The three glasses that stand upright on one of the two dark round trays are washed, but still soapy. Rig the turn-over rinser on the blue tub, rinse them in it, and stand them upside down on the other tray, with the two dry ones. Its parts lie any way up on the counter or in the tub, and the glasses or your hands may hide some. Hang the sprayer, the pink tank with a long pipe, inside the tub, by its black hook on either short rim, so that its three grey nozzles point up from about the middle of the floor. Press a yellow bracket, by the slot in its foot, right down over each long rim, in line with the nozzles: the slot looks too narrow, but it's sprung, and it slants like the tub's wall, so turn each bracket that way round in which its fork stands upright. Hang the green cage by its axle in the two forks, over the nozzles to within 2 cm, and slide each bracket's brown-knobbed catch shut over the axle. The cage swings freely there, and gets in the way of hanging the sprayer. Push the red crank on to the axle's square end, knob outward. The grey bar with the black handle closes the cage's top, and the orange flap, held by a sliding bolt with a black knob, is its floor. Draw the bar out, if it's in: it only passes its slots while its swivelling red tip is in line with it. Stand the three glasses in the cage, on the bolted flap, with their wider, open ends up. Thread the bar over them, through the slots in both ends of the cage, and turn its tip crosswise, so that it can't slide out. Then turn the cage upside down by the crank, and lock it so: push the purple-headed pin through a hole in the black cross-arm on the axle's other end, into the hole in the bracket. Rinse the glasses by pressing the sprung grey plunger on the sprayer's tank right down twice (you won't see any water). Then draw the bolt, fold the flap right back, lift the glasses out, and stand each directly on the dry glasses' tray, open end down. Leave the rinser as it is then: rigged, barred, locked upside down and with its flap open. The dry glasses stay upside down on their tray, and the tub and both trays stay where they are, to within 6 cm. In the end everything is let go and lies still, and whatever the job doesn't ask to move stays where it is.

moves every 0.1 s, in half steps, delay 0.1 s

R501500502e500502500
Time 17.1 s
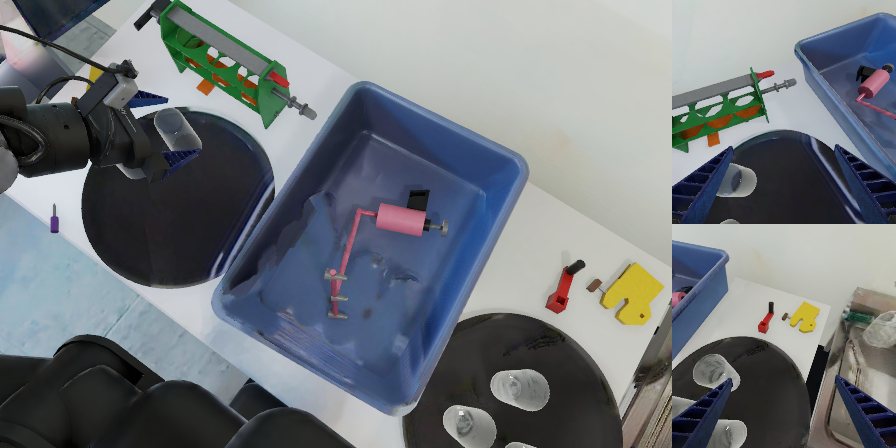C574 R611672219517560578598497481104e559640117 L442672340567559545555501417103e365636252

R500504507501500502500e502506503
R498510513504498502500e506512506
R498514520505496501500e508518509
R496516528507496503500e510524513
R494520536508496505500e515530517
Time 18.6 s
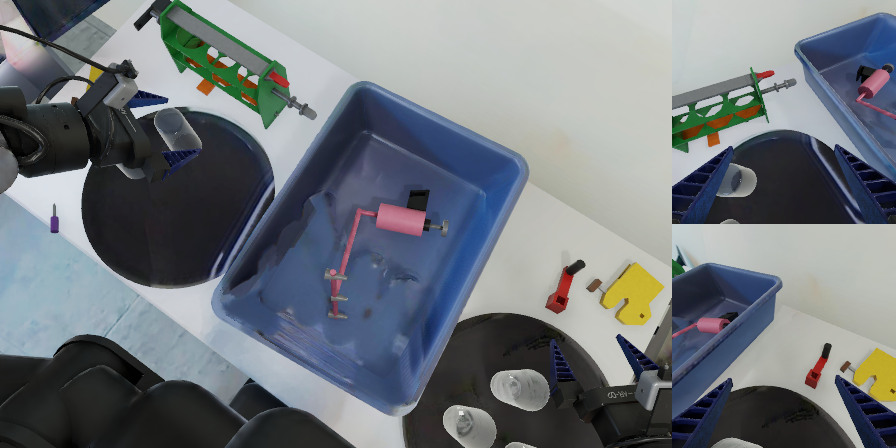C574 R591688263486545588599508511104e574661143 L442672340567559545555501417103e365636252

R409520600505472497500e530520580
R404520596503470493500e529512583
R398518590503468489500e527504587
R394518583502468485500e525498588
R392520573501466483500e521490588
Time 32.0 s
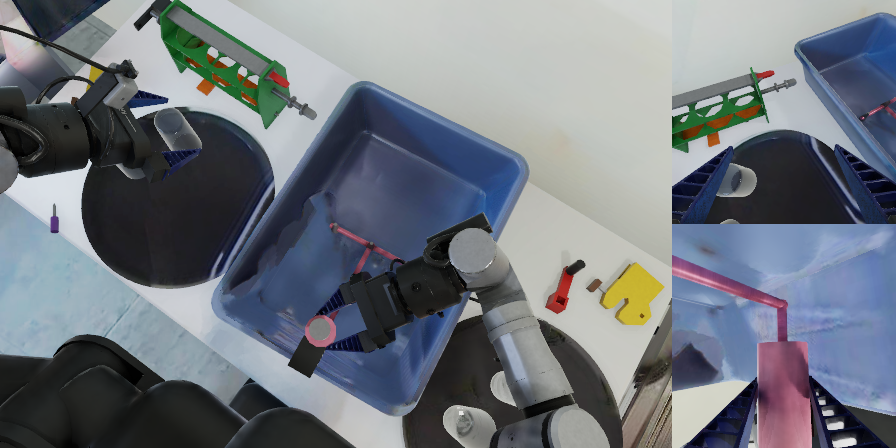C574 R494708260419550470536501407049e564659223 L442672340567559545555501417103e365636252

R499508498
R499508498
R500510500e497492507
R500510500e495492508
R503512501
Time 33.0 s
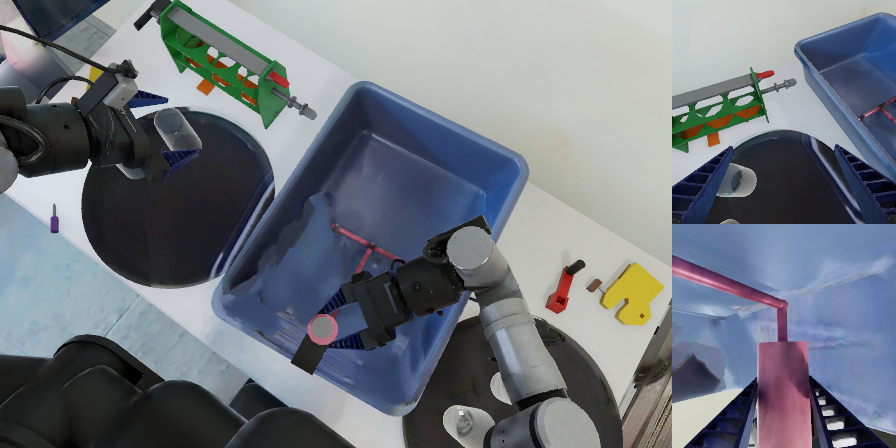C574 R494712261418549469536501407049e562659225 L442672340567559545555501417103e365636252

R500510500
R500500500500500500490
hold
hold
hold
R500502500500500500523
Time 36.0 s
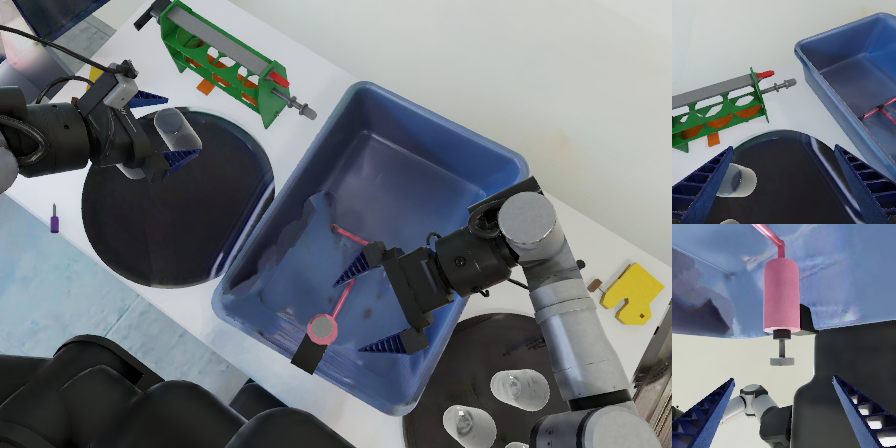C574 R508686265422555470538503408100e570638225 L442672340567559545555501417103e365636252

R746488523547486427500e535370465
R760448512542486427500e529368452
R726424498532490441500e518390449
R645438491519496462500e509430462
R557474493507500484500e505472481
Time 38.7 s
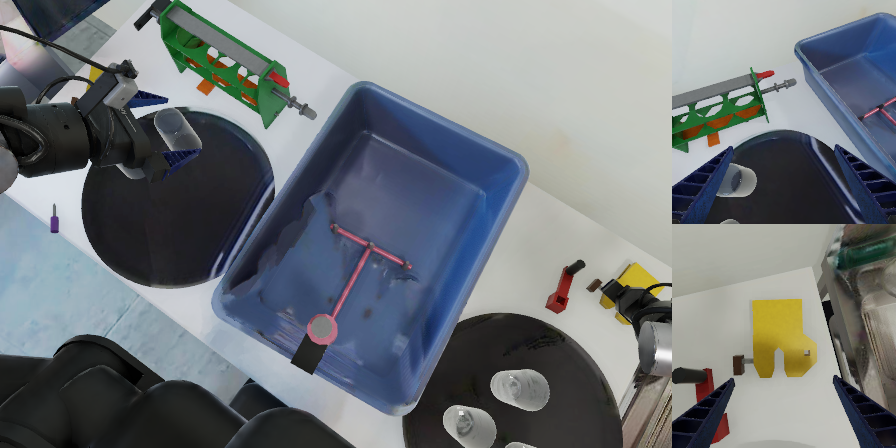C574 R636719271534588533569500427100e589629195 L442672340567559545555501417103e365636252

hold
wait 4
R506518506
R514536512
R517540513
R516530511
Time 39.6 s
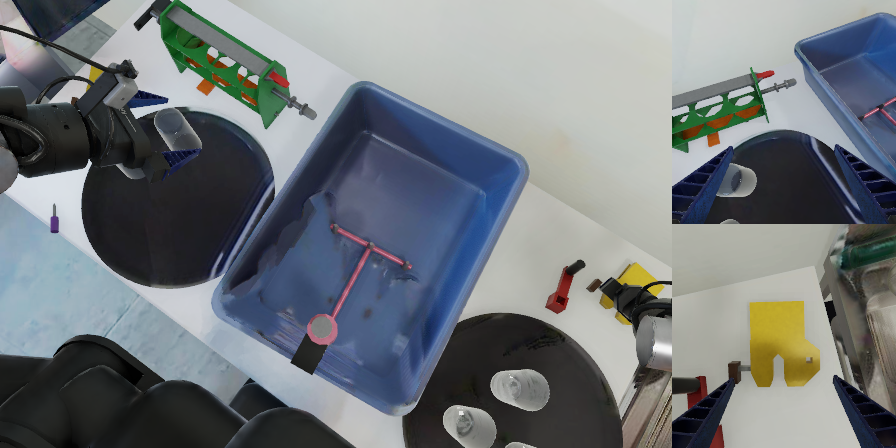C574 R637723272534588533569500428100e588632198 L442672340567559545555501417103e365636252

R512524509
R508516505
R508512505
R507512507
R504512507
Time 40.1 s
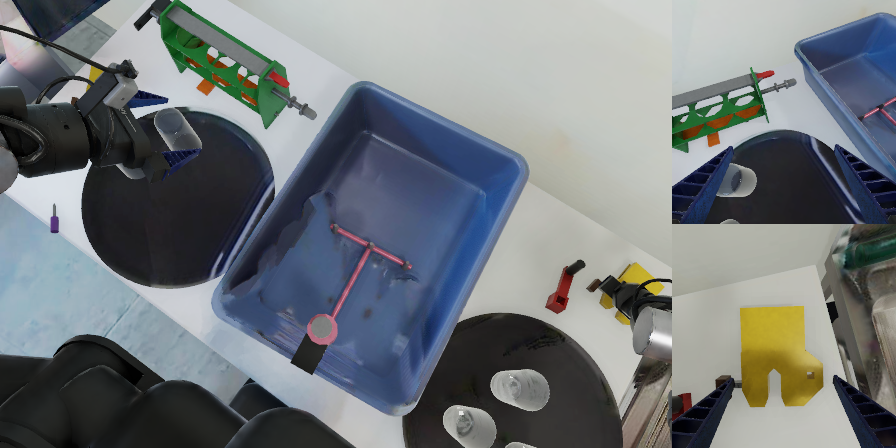C574 R640729274534588532569500428100e586638203 L442672340567559545555501417103e365636252

R505510504
R503508505
R503508505
R503508505
R502510503
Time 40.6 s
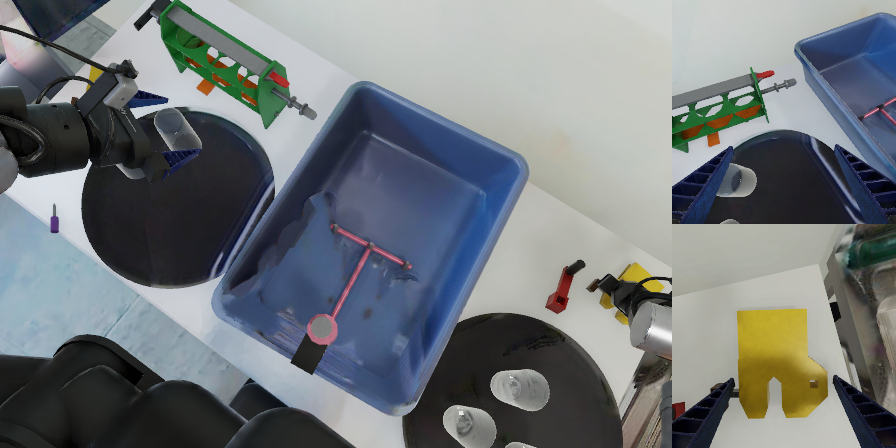C574 R641731275534588532569500427100e585641205 L442672340567559545555501417103e365636252

R502506503502500499460
R501502502502500499460
R500500500500500500460
R500500500500500500460
R502500499500500500460
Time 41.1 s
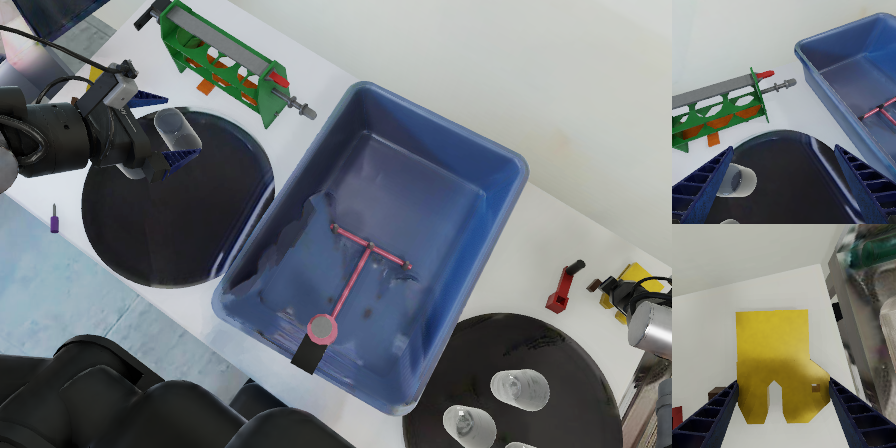C574 R641732275534588533569500427085e584641205 L442672340567559545555501417103e365636252

R500500500500500500460
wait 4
R500474500
R500448500
R502452503
R497474502
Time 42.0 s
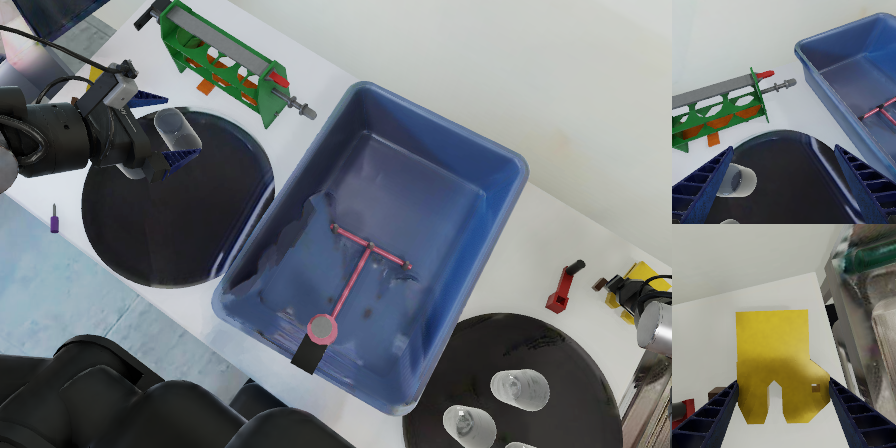C574 R641726275534588533568501427085e586637204 L442672340567559545555501417103e365636252

R476462498499504505490
R462436500499508510490
R448418506499506514490
R438412505499506517490
R449422508501506513490
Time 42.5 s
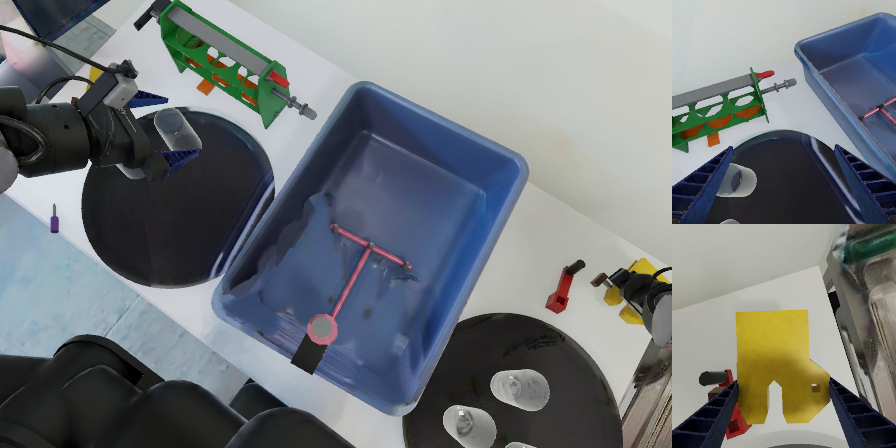C574 R632712274528591529564505423085e588628200 L442672340567559545555501417103e365636252

R460438508501504509490
R480468503
R495486503
hold
hold
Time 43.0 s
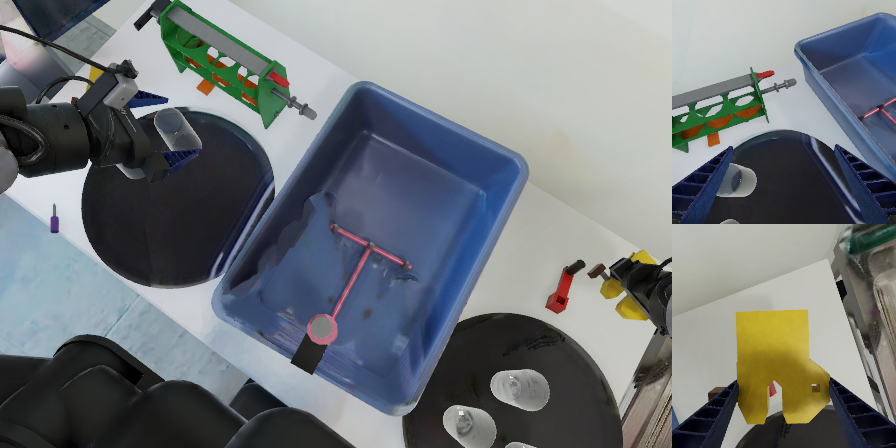C574 R625702276523593529562509422085e588622198 L442672340567559545555501417103e365636252

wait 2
R491502501501504506490e500502500
R464510503504512518490e502510499
R430518505507524535490e504518495
R395518508509534553490e505526492
R372508510507542566490e505532490
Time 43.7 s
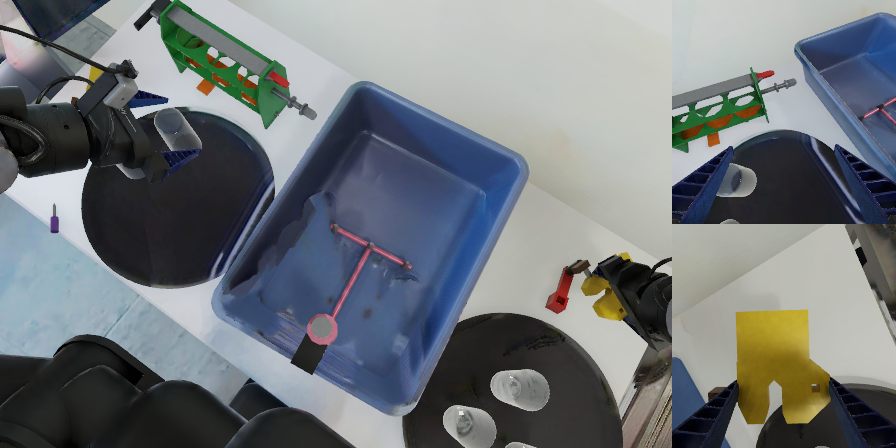C574 R614705276508595530547523415085e589624197 L442672340567559545555501417103e365636252

R358490514504544575490e505536485
R354466514501544582490e506540482
R360440513498544585490e505542478
R374416509495540588490e505540474
R397398504493534584490e502536473
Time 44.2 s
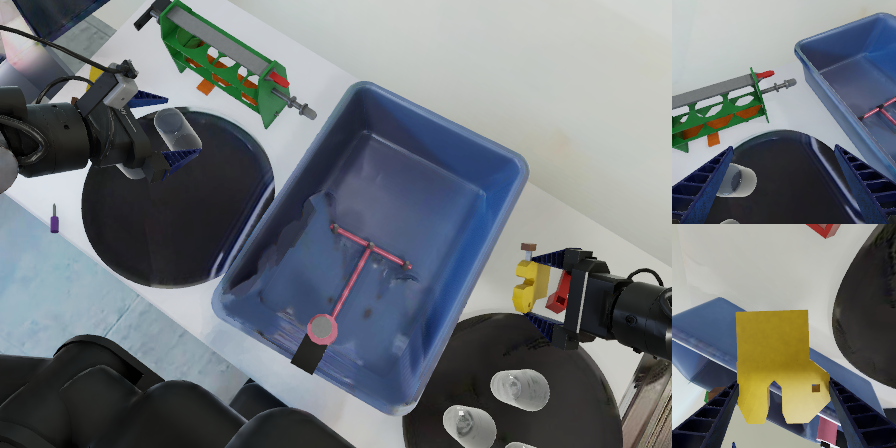C574 R574693279449576539476532408085e590634192 L442672340567559545555501417103e365636252

R423390497491526578490e502534473
R444392492493520570490e500530474
R466406490495514557490e500524477
R480428486497508542490e500516484
R493456493498504524490e500510488
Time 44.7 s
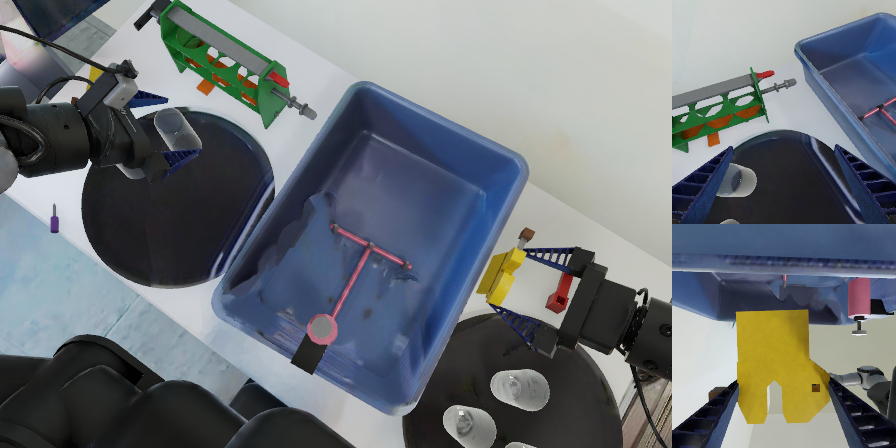C574 R560669277422543546451504413085e590641186 L442672340567559545555501417103e365636252

R498484497498500508490e499504498
R498496501
hold
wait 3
R501530502e497516502
R501588502e489542509
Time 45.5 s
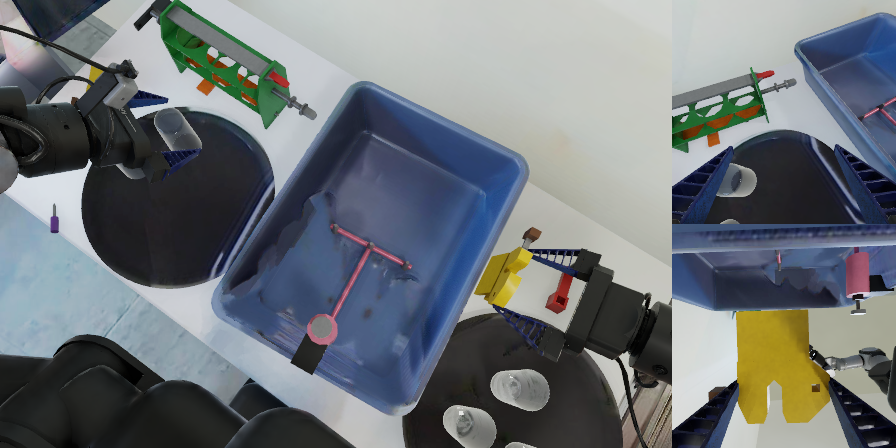C574 R560667277420538547450501413085e590643186 L442672340567559545555501417103e365636252

R499604498e486546508
R500558496e492524502
R503510501
hold
hold
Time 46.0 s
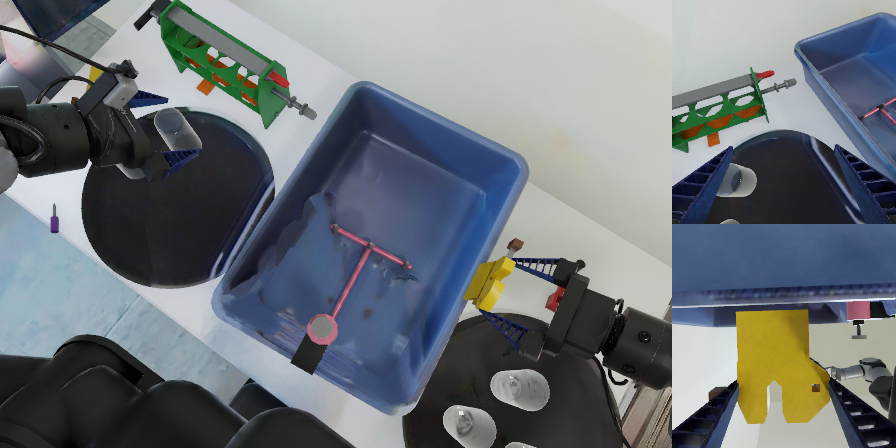C574 R560681277420538547450500414085e588649187 L442672340567559545555501417103e365636252

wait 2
R500504500
R498508501
R498510501
R498512501501502502490
R498514501
R497510499
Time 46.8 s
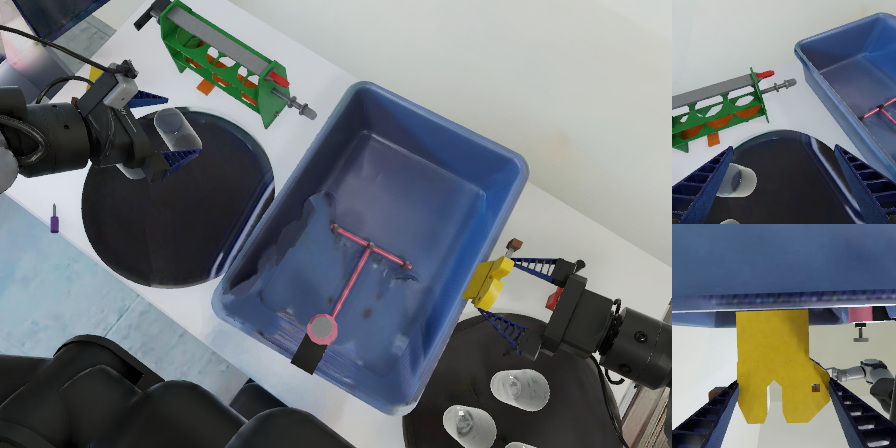C574 R559683277420537547449500414085e588650187 L442672340567559545555501417103e365636252

R498508501
R499512503
R498510501
R497510499
R498512501
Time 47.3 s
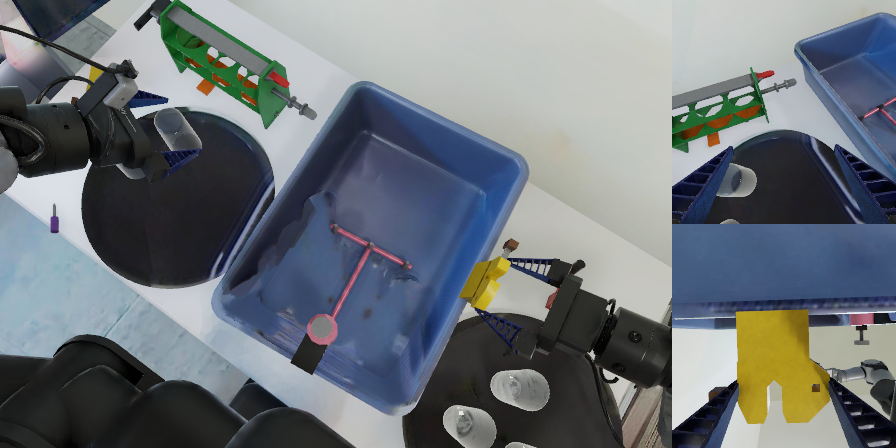C574 R559684277420537548449500414085e587651188 L442672340567559545555501417103e365636252

R497512499
R499512498
R497512499
R498514501
R498514501
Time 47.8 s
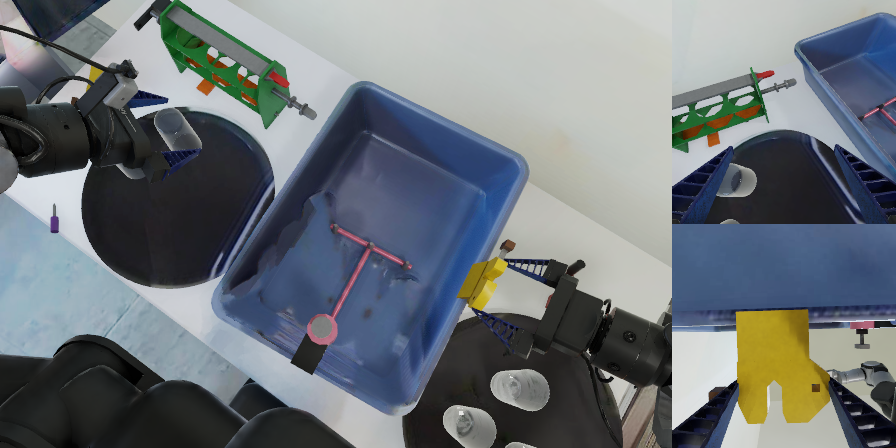C574 R558687278420537548449500414085e587652188 L442672340567559545555501417103e365636252

R497514499
R497510499
R499510498
R500512500
R498514501
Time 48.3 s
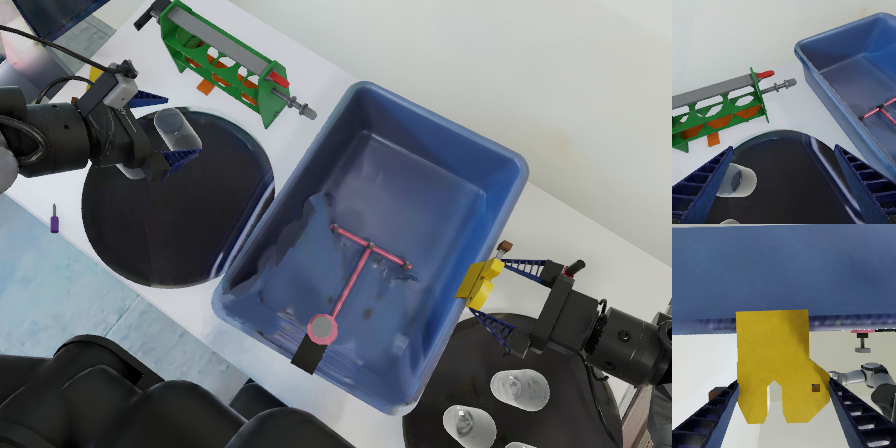C574 R558689278420537548449500414085e586653189 L442672340567559545555501417103e365636252

R497514499
R497514499
R496516500
R495518499
R496518498
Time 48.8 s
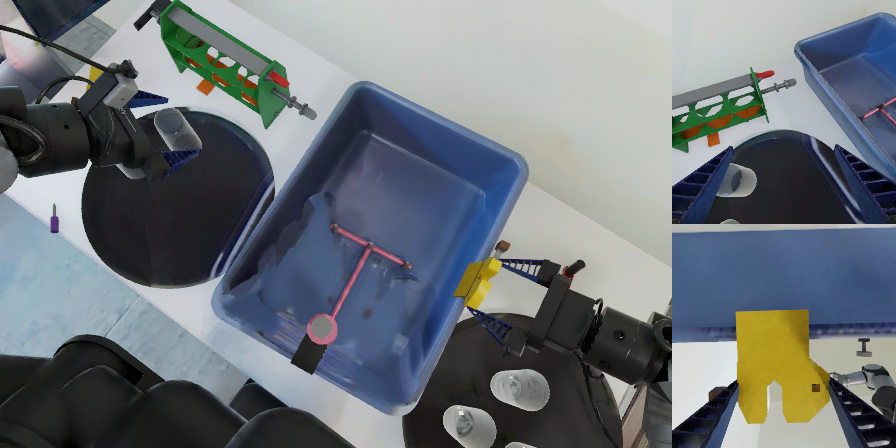C574 R558691278420536548449501414085e586655190 L442672340567559545555501417103e365636252

R496516498
R496516498
R496516498
R496518498
R497518499
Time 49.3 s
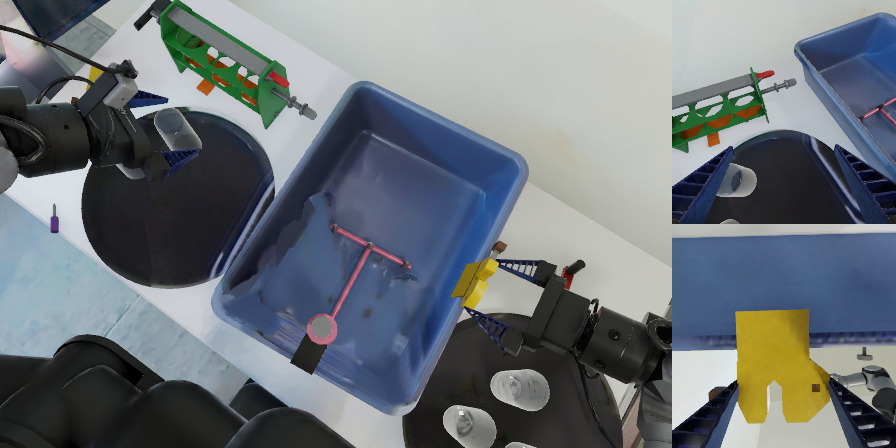C574 R557693279420536548449501414085e585655190 L442672340567559545555501417103e365636252

R497520499
R496518498
R496518498
R496518498
R498516497
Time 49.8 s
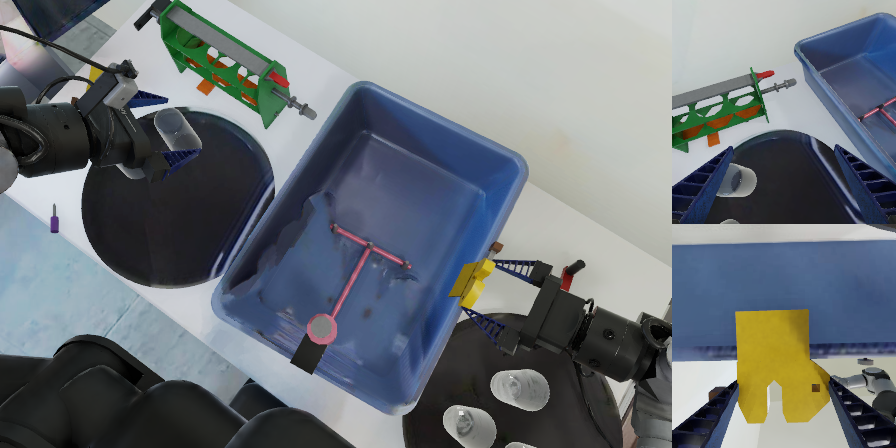C574 R557695279420536548449501414085e585657191 L442672340567559545555501417103e365636252

R498512497
R498512497
R498512497
R498512497
R498512497
R498512497
R498512497
R498512497
R498512497499500498518
R498512497499500498518
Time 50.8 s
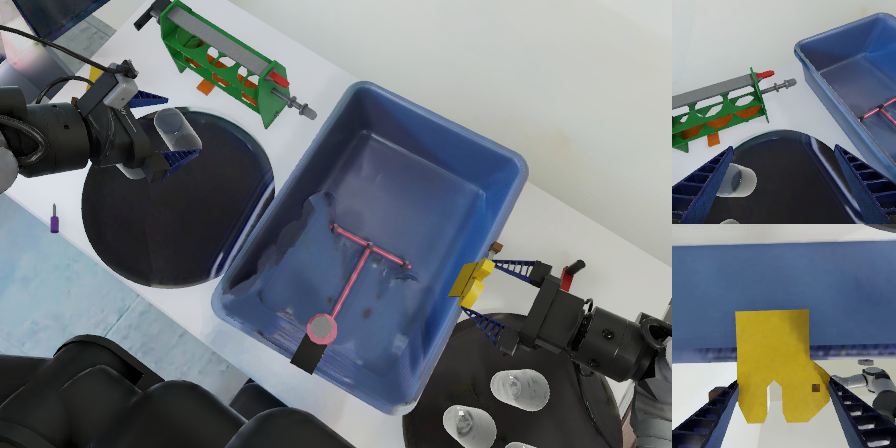C574 R557696279420536548449501414086e584657191 L442672340567559545555501417103e365636252

R498510497499498498514
R499504498
hold
hold
hold
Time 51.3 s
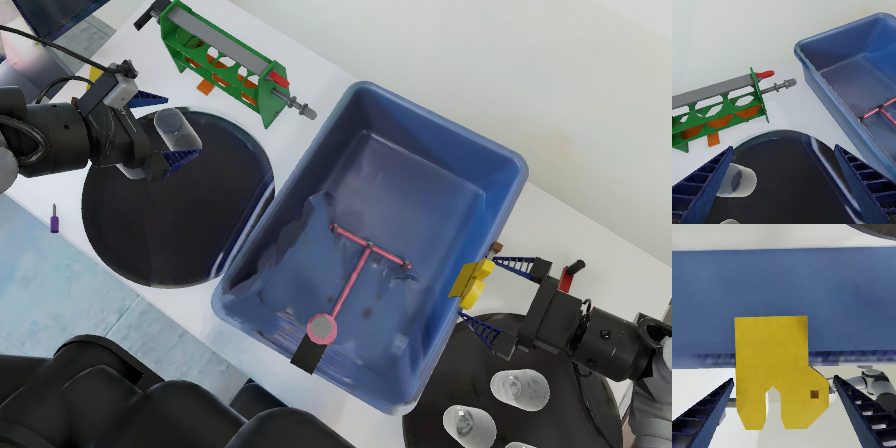C574 R557697279420537548449501414101e584657191 L442672340567559545555501417103e365636252

R515494491
R526488484
R529486487
R517490494
R516492495
R516490492
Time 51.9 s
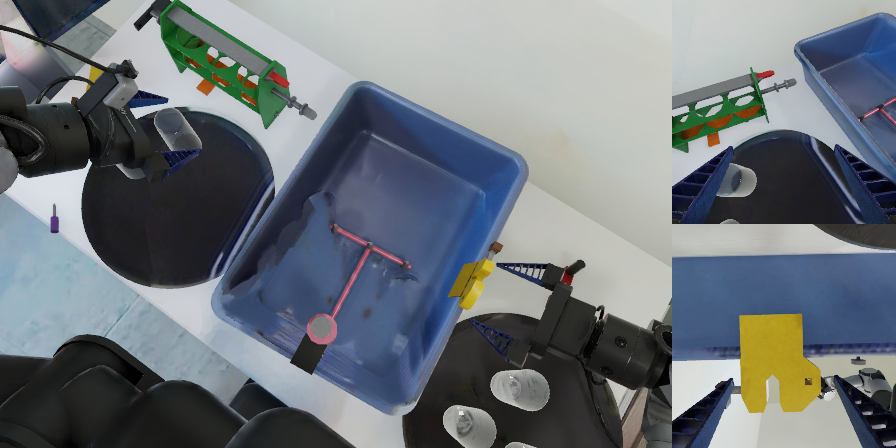C574 R561696276420537547450501414101e585656191 L442672340567559545555501417103e365636252

R517488494
R514490496
R511492495
R510492496
R511492498
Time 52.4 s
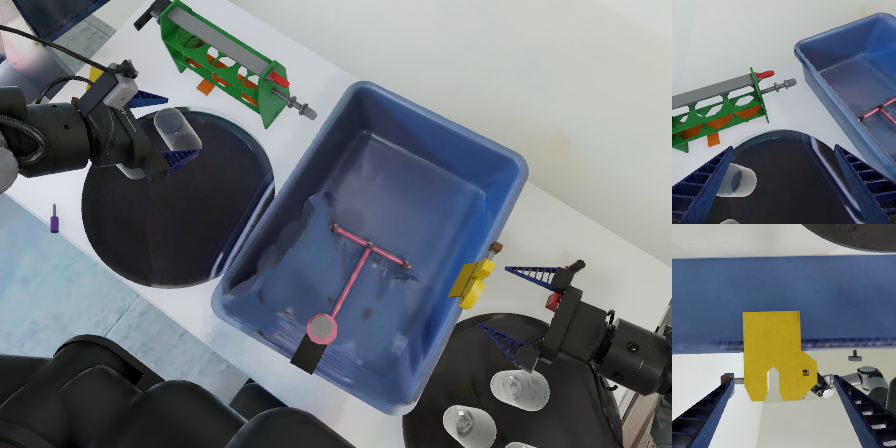C574 R564694274420537547450501414101e585655191 L442672340567559545555501417103e365636252

R512492497
R510492496
R504494500
R503496501
R501496502
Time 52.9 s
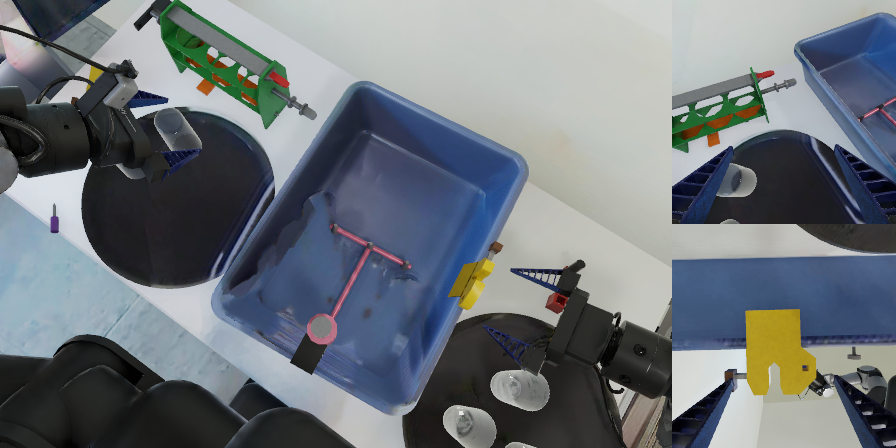C574 R565693273420537547449501414101e586654191 L442672340567559545555501417103e365636252

R501496502
R501496502
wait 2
L492500510500496500500e501504502
L470502535503488501500e502514503
L440508567504478500500e505526509
L410518590504468500500e508538514
L385530603502460499500e513548518
L370546605499454498500e518554526
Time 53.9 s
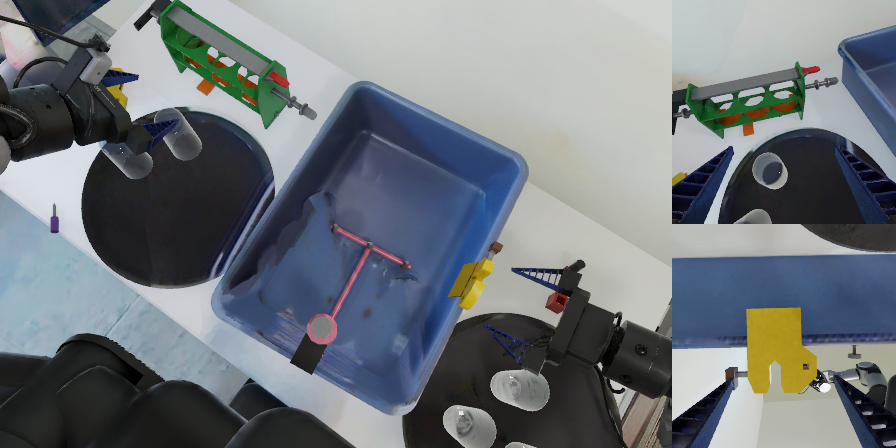C574 R566693273420537547449501414101e586654191 L427675355556558559570505429103e367642254

L363566598495450499500e523558530
L366586580489450497500e529558536
L377602563485454498500e536556539
L393614544481458500500e538550543
L416616528478462499500e538544540
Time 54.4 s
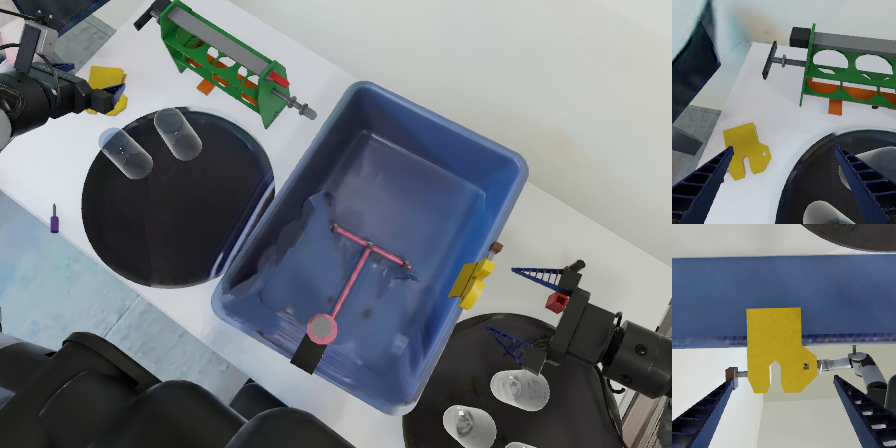C574 R566693273420537547449501414101e586654191 L391696377526564572594502465103e374656263

L440612513478468499500e539536537
L460596503482476502500e533528531
L477574497485484502500e526520524
L489544497490490499500e518512517
L497516499e507504507
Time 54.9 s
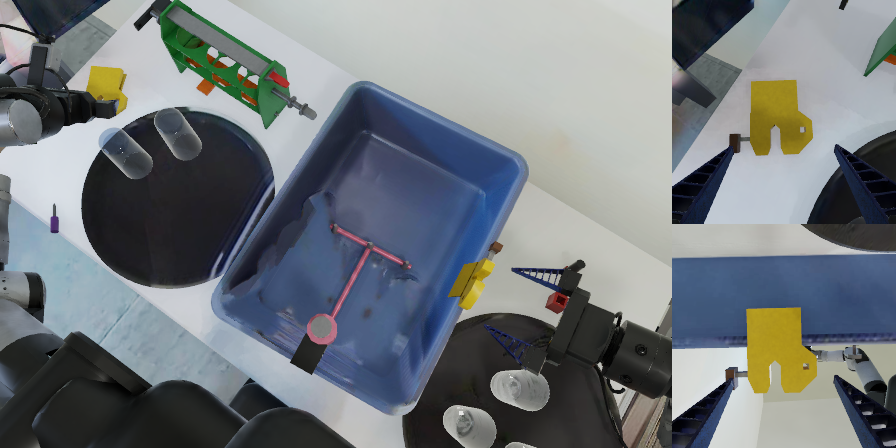C574 R566693273420537547449501414101e586654191 L378720380508576565599499489103e382664271

L499506498
L502502499
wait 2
L502518511498500501500
L502532522
L502534527
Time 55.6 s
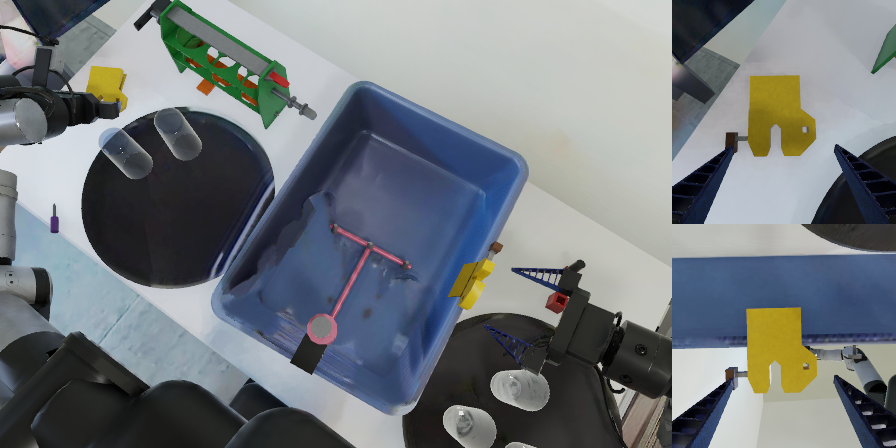C574 R566693273420537547449501414101e586654191 L378723381508576564599499489103e384665273

L501528525
L501522521499500503500
L501512513
L502508511
L500508512
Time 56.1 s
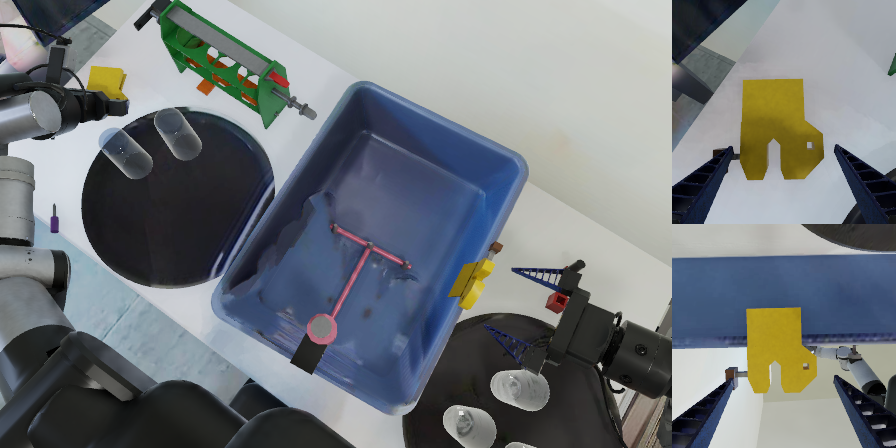C574 R566693273420537547449501414101e586654191 L379729386507577564599500489103e389665280

L499508510
L501508509
L501506509
L500506507
L500506507
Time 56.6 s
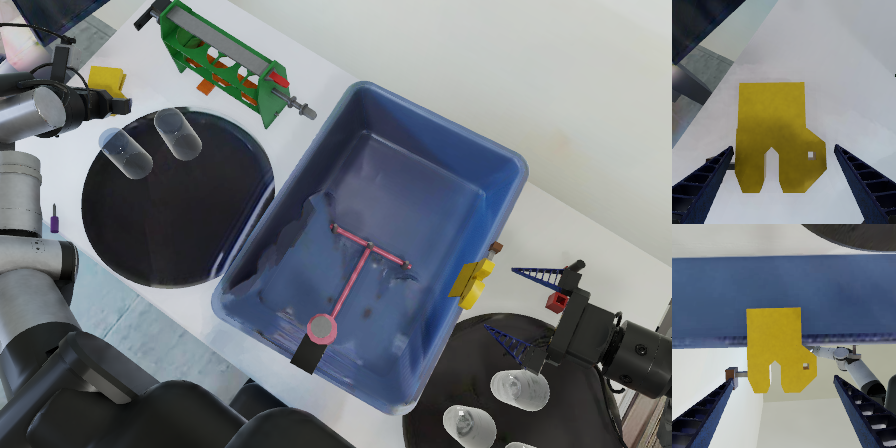C574 R566693273420537547449501414101e586654191 L379731388507577564599500489103e391664282

L500506507
L500502504502500499460
L499498503502500499460
L498498501500500500460
L498500501500500500460
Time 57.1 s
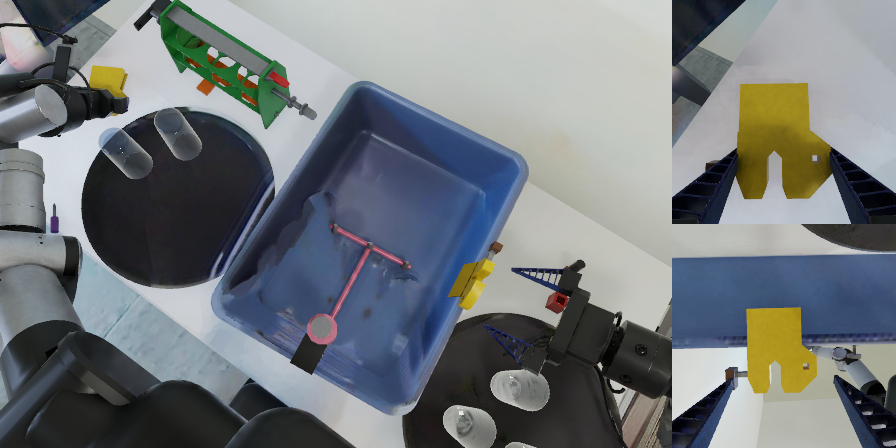C574 R566693273420537547449501414101e586654191 L379732389507576564599500489085e393664284

L498500501500500500460
L500500500500500500460
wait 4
L500474500
L500450500
L500450504
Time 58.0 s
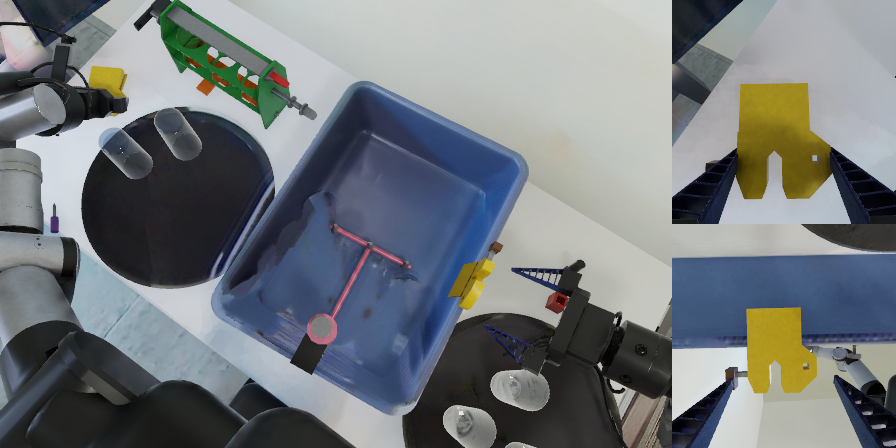C574 R566693273420537547449501414101e586654191 L379728388507577564599500489085e391663283

L503470501
L517462490493496497490
L530440484490494495490
L536432490493498497490
L533444485493498497490
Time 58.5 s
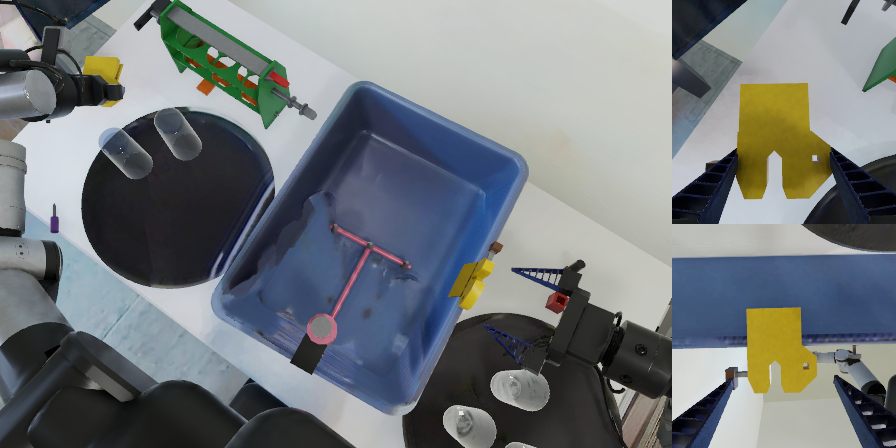C574 R566693273420537547449501414101e586654191 L384717385507580559600496493085e387660281

L518468491
L505486501
hold
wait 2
L510482501501500497490e498494501
L540440501502502487490e489480502
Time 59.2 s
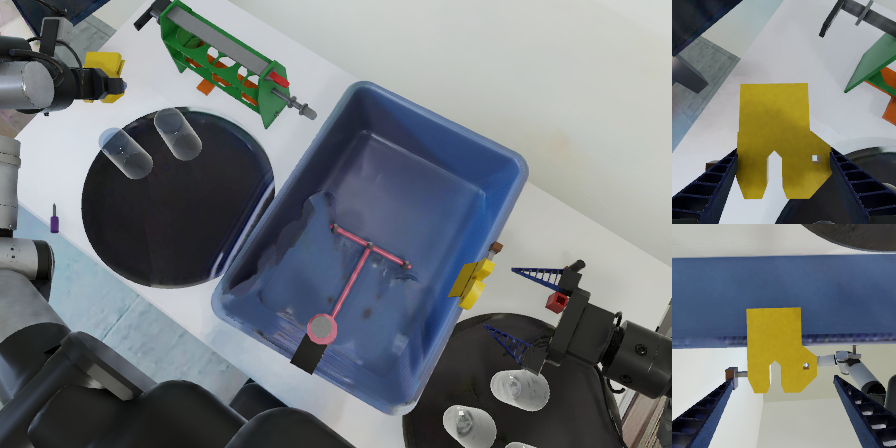C574 R566693273420537547449501414101e586654191 L387712384508581558600495494085e385658281

L580386496502506476490e480462503
L614348475499512472490e476446503
L636336443495518473490e475438501
L644348410489526478490e479434501
L631374385485530491490e485434502
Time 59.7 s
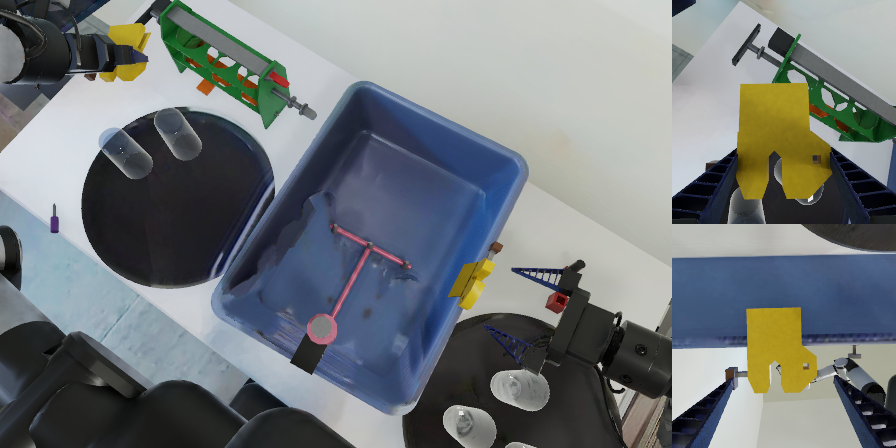C574 R566693273420537547449501414101e586654191 L418676372536579550593468483085e381645282

L607408376482528502490e490440504
L574440391483524506490e495452503
L540470431490516506490e498472501
L512490474498506504490e499490498
L501498495
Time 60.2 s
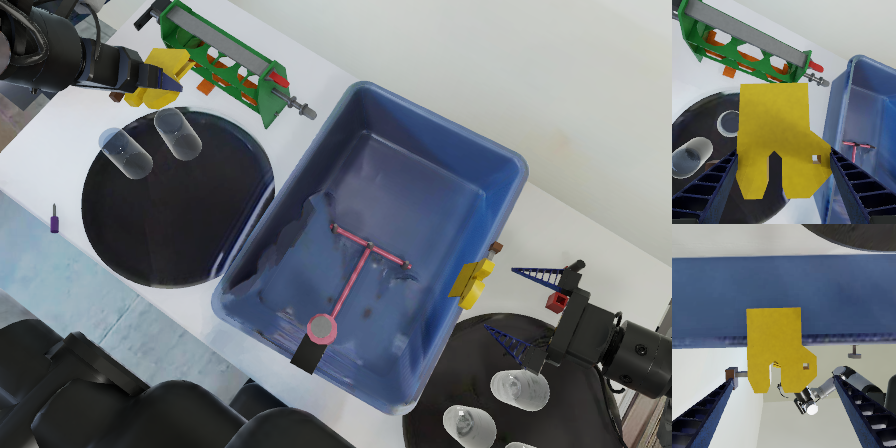C574 R566693273420537547449501414101e586654191 L435662350541585533590468471085e379634282

hold
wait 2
L503502498498498497490e500502500
L513512494488494491490e505506504
L525526487476488484490e509512511
L535538481464482480490e514518515
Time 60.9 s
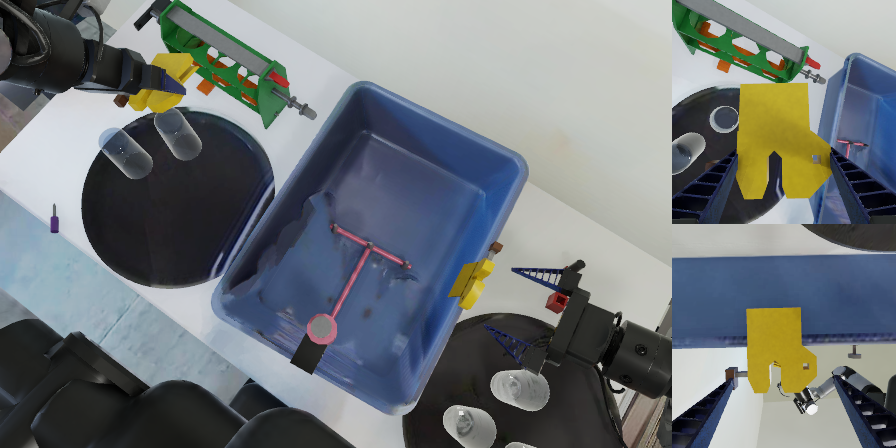C574 R566693273420537547449501414101e586654191 L437663348544585529589462476085e380635283

L546546476455476476490e519522519
L558548472447474474490e523524523
L565546468439472474490e530524526
L569540467434470477490e534524529
L572536465430470482490e540522532
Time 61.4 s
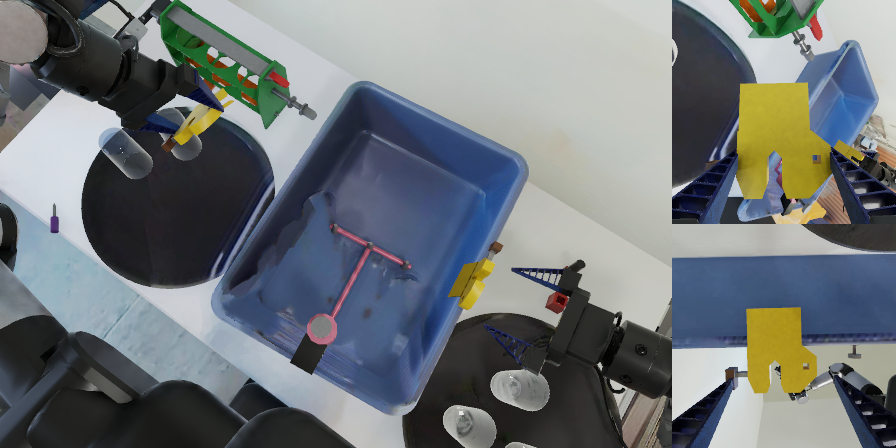C574 R566693273420537547449501414101e586654191 L453675340561579498577442528085e386641289

L572530465429472487490e542518531
L570526469430474493490e544516530
L565520472435474497490e543514528
L562514474439476500490e541510524
L554512481445480503490e540506523
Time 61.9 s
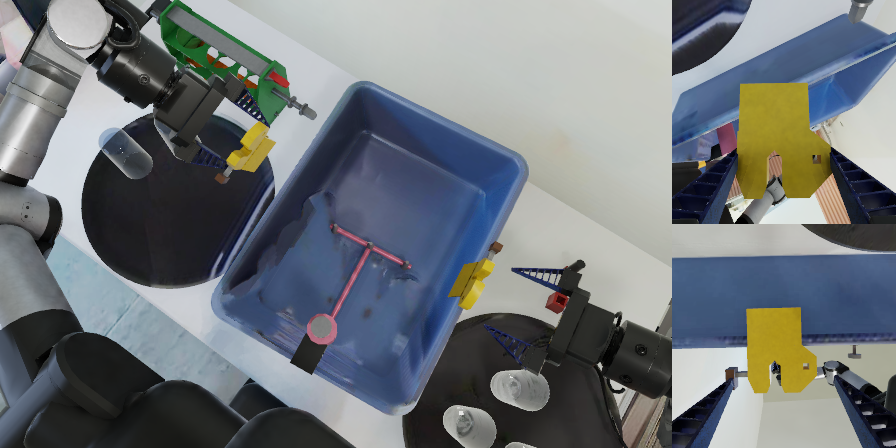C574 R566693273420537547449501414101e586654191 L470680332569566471561468572085e396644296

L547510488452482506490e539502521
L537506491462486507490e531500516
L526504493474490507490e523500511
L517502497485494502490e513502506
L506500499e507502503
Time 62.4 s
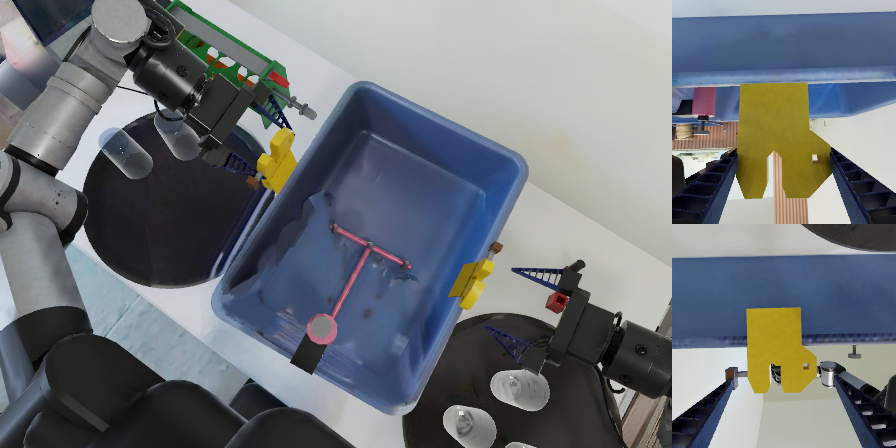C574 R566693273420537547449501414101e586654191 L480681329572556458551500586085e403645300

L503502501
hold
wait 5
L501504497
L502508496
L503510498
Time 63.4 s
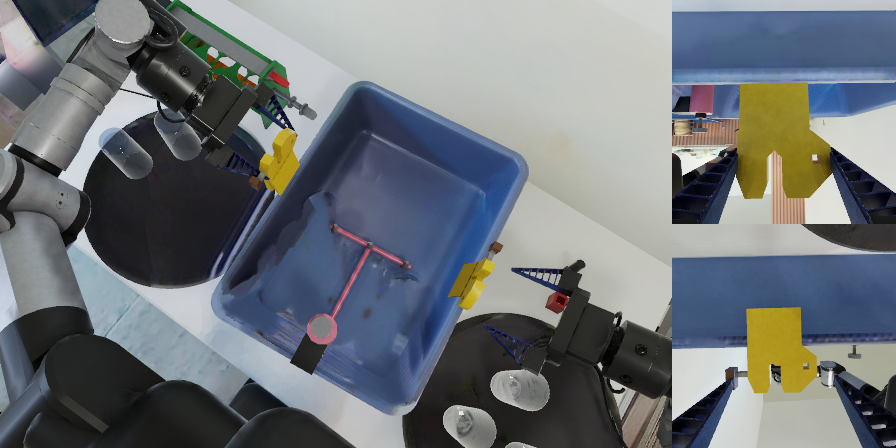C574 R566693273420537547449501414101e586654191 L480682329572556458550500586085e404645300

L503510498
L502512499
L501514497
L502512496498502501490e502492503
L502512496e502492503
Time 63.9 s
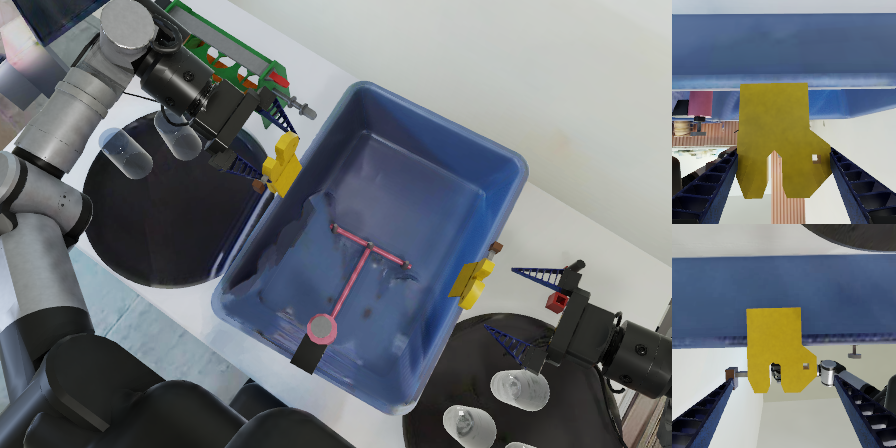C574 R566693273420537547449501414101e586654191 L481684328572555458551500586085e404646300

L499508503
L499506503
L501508502
L502512499
L502512499
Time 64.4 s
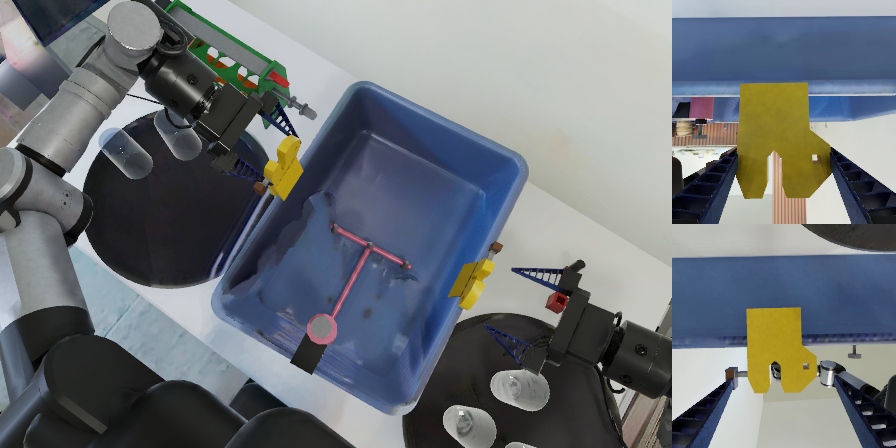C574 R566693273420537547449501414101e586654191 L481686328571555457551501586085e405646300

L502514499
L502514499
L500514500
L500514500e496494500
L499510498e495492499
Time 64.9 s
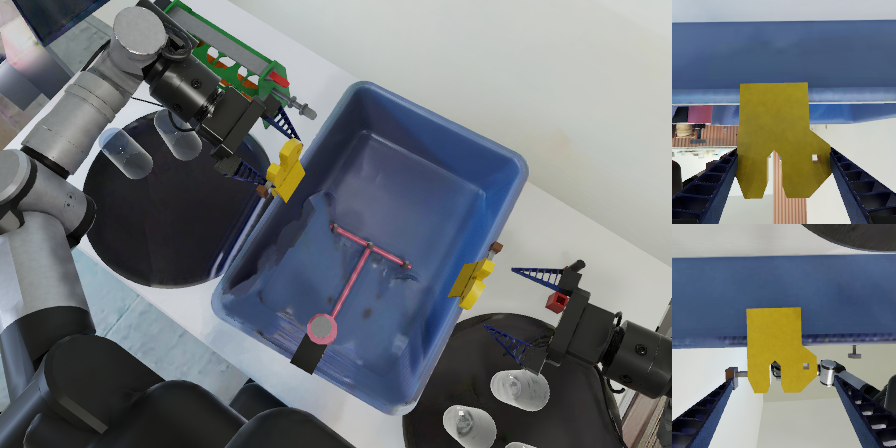C574 R566693273420537547449501414101e586654191 L482689328571555457551501586085e405647300

L498508501
L500510500
L500512500
L500514500
L502516499
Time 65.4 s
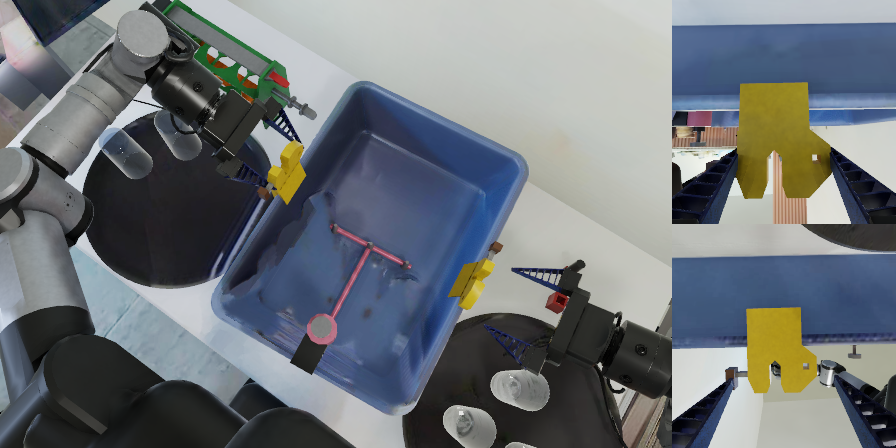C574 R566693273420537547449501414101e586654191 L482690327571555457551500586085e405647300

L501518497
L501516497
L501518497
L499514498
L499514498
